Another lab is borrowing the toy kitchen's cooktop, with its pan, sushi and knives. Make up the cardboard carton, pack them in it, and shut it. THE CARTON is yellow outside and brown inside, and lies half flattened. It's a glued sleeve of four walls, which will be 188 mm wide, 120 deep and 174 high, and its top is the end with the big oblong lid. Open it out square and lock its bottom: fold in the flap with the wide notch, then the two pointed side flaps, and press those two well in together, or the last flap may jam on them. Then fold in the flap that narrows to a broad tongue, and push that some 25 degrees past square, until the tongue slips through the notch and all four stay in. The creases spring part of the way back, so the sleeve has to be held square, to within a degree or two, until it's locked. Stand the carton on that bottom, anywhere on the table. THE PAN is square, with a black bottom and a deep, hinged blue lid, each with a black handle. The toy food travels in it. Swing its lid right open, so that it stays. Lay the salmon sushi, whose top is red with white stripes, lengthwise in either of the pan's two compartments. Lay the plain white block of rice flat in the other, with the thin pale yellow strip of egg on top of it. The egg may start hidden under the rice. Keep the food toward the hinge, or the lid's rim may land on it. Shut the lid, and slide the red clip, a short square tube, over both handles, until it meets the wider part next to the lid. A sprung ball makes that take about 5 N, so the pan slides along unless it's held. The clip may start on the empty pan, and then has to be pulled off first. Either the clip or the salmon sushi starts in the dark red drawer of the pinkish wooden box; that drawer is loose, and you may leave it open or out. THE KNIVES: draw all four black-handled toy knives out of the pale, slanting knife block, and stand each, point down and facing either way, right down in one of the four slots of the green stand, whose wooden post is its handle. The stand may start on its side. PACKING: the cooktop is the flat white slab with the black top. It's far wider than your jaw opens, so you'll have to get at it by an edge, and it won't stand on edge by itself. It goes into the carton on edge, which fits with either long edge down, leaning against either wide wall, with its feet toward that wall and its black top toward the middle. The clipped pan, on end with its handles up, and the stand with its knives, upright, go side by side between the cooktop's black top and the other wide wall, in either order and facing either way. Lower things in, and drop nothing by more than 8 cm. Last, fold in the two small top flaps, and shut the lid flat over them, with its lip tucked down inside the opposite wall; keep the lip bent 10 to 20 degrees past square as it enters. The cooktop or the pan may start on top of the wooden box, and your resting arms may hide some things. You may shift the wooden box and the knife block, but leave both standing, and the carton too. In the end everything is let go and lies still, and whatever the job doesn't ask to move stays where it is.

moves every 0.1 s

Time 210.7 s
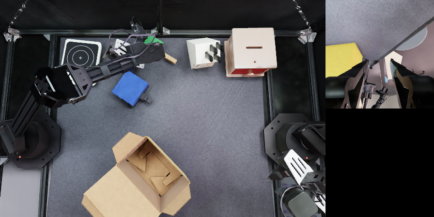C582 R574659218462588473558501419034 L449701328418556509445417512042

L488503503504498500500
L488501504504498499500
L491499504503498499500
L493496504503499499500
L493494505504498499500
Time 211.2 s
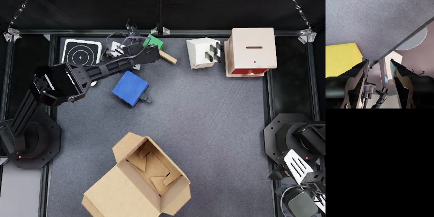C582 R574659218462588473558501419034 L444706329417555508446416510042

L494492505505499498500
L494492505504499498500
L497489505504499498500
L499487504504499498500
L500487503504499498500
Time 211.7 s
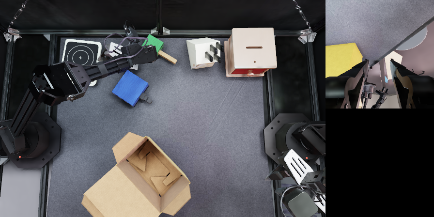C582 R574659218462588473558501419034 L442708329416554507447416510042

L501487504504500498500
L501486504504500498500
L501487504504500498500
L501486504504500498500
L502485504504500498500
L501485504504500498500
L501486504504500498500
L501486504504500498500
L501486505504500498500
L502485504504500498500
L501486504504500498500
L502485504504500498500
L502486503504500498500
L502485504504500498500
L502486504504499498500
L501485504504499498500
L502485504504500498500
L501486504504499498500
L502486503504500498500
L502486504504500498500
L502486504504500498500
L502485504504500497500
L497486507505499497500
L492485510507498497500
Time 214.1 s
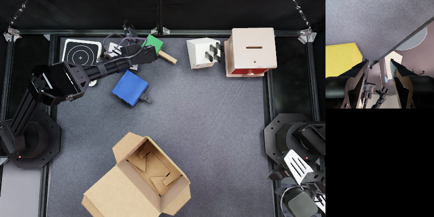C582 R574659218462588473558501419034 L442708329416554508446416509042

L487487511507498497500
L485487512506499497500
L485490510505499498500
L486492508505500498500
L491491506504500498500
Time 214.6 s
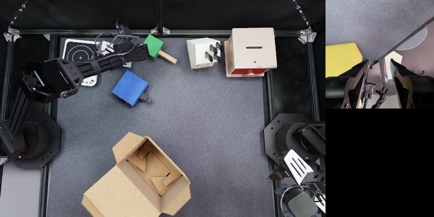C582 R574659218462588473558501419034 L435709331417555508445417506042

L496489505504500498500
L499488505504500498460
L500488504504500499460
L501487504504500498466
L500488505504499499466
L500487505504500499466
L500487505504500499490
L500488505504499498490
L499482505503500492490
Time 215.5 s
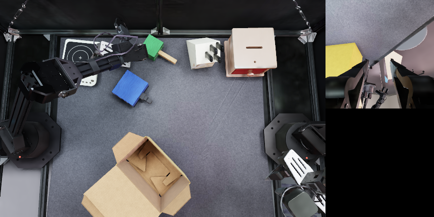C582 R574659218462588473558501419034 L435709331418556508444417506035

L497476505502500485490
L495473505502500479490
L494472505501500478490
L493473505501500478490
L492474505501500479490
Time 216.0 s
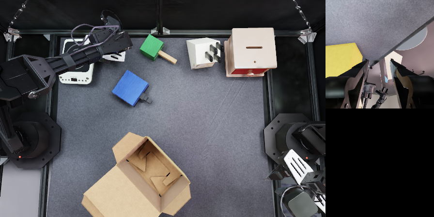C582 R574659218462588473558501419034 L432702332436576506424435508035

L491474505501500479490
L490475506501500479490
L489475505501500478490
L487477505501500479490
L488477504501500479490
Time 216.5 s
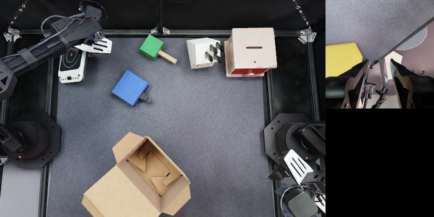C582 R574659218462588473558501419034 L428695332461592503408461509035

L487478505501500479490
L485480505501500479490
L485481504501500479490
L484483505501500479490
L484483505501500479490
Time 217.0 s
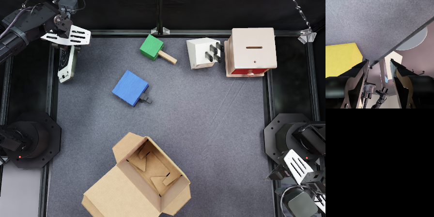C582 R574659218462588473558501419034 L421689333491600501401491510034

L491488504501500486514
L497492504502499493508
L501495502502500498506
L501494502
L500494502
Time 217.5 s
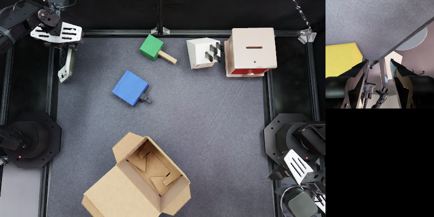C582 R574659218462588473558501419034 L420688334500600500400500509042

L499495502
L499494502
L499497500506502505500
L499498498510503510500
L498499497513505514500
L498499497514505515500
L499499497515505515500
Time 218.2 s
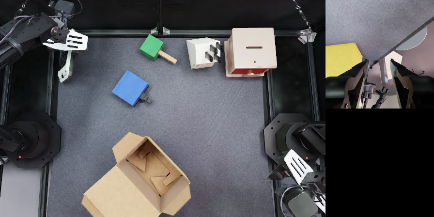C582 R574659218462588473558501419034 L419689332484598513402482511042

L498499497515505516500
L498499497515506516500
L498498498514506516500
L499497500510505510500
L498497501505503505500
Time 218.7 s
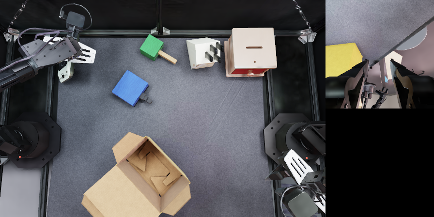C582 R574659218462588473558501419034 L419690330467589531408462513042

L498497502503501502460
L499498502502501501460
L500497502502501501470
L500497502502501501470
L500497502501501501470
L500497503
L499498502
L500489502
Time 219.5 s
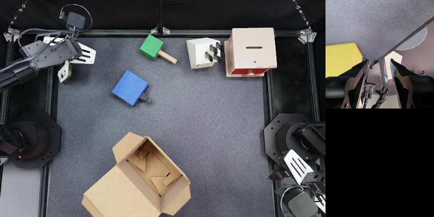C582 R574659218462588473558501419034 L419690330466589531409461513032

L500479502
L500472502
L502466504503500499490
L503473506504500498490
L503481506504500498490
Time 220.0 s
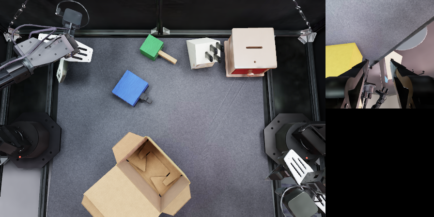C582 R574659218462588473558501419034 L418684329464589529409459513029

L503487506504501498490
L503488506503501499490
L503488506503501499490
L504489506504501499490
L503489506504501499490
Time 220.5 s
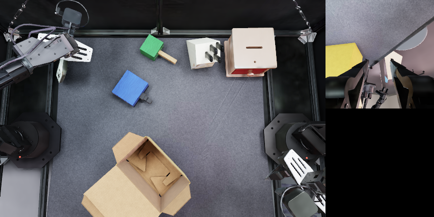C582 R574659218462588473558501419034 L418683328464589529409460513029

L503489506504501499490
L503490506503501499490
L503489507504501499490
L504489506504501498490
L503490506503501499490
L503489506504501499490
L503490506503501499490
L503490506503501499490
L504489506504501498490
L503489507504501499490
L502489506504501499490
L503490506503501499490
L504489507504501499490
L504489506504501499490
L503490506503501499490
L504489507504501499490
L504489507504501499490
L503490506503501499490
L510483502503503491490
L518478497503505483490
L522473495503505477490
L521474493502505476490
L524471488500507478490
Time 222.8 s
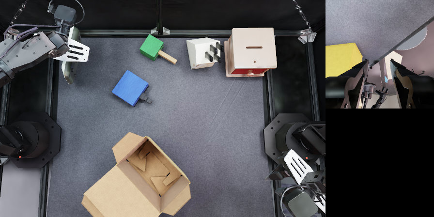C582 R574659218462588473558501419034 L426676325490595530403484519029

L529468484500510480490
L534464478500513484490
L536460476501516487490
L539456473502519490490
L540453473502520492490
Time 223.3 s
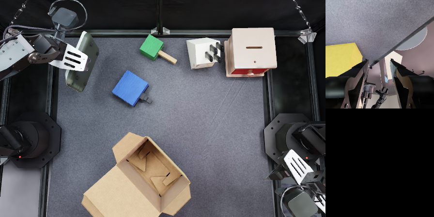C582 R574659218462588473558501419034 L439664314513596525408503539029

L537454470502521495490
L536453470502522496490
L533453469503523497490
L532454468503523497490
L530454467502524497490
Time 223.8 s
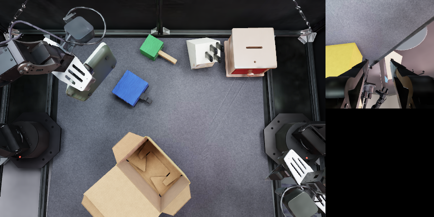C582 R574659218462588473558501419034 L452648299523595519426505567029

L531456467502524497490
L529460467502524498490
L528461466502524498490
L526462465501524498490
L526463465501524498490
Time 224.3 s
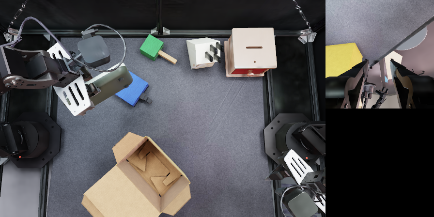C582 R574659218462588473558501419034 L463633283529595509454505589029

L525466464501524498490
L524466463501524497490
L521470463501523497490
L521473464501523497490
L515481474501516498490
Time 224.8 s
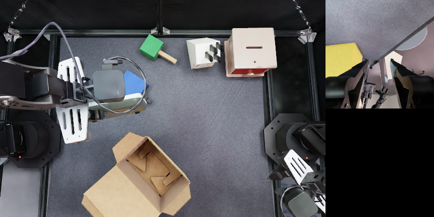C582 R574659218462588473558501419034 L471623268530595499486505599029

L514483473501516497490
L517485468501519497490
L514487473501516497490
L514488469500516498490
L516488468501518497490
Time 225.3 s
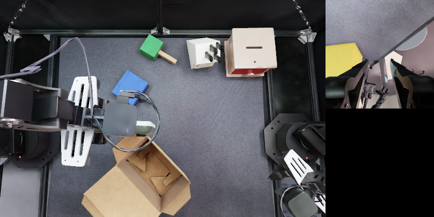C582 R574659218462588473558501419034 L476620256529595492509505599029

L513491473500515498490
L514492468500517497490
L515491466500519497490
L513492473501515497490
L513492469500516496490
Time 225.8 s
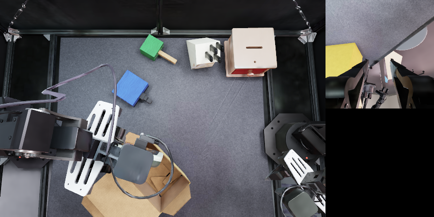C582 R574659218462588473558501419034 L481620243526595486533505594029

L514494464500519496490
L511495472500515497490
L513498469499517497490
L513500469499519496490
L511499475499514496490
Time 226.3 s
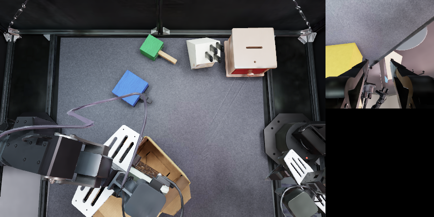C582 R574659218462588473558501419034 L486622231522595479555505584029

L509502476500515496490
L508504480500515497490
L509506482500515497490
L506501487500510497490
L504500490499507497490
